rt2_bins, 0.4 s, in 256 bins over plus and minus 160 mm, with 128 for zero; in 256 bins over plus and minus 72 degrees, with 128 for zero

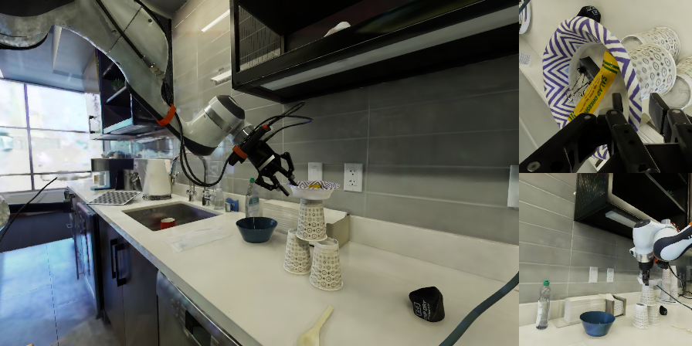R 625 -113 251, 29 -62 -73, -34 65 -68, 27. Camera 118 -462 346, 73 68 -8, 68 -73 0

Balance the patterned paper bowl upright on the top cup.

0 122 141 143 128 128 128 161
